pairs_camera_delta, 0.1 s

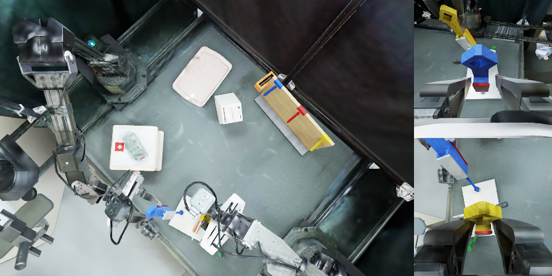R 2 227 666, -43 13 89, 59 -71 38, 22. L -155 213 685, 79 48 39, -48 87 -11, 35. Camera 885, 0 -14 -99

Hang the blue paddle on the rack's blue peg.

R: position x=+0 y=+0 z=+0 grip=-22 | L: position x=+4 y=+0 z=-10 rotation rx=-1.1 ry=+0.2 rz=-0.5 grip=-35
